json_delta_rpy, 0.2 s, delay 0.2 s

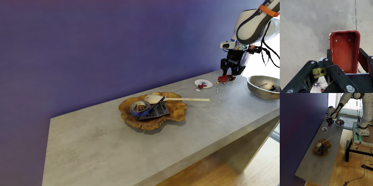R 533 -68 59, -1 0 -100, -98 19 1, 50. Camera 146 739 442, 74 -39 -54, -49 -87 -4

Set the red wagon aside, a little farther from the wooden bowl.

{"arm": {"position": {"x": -1.4, "y": -0.1, "z": 0.3}, "rotation": {"roll": 0.2, "pitch": 0.5, "yaw": -0.1}, "grip": 0.12}}
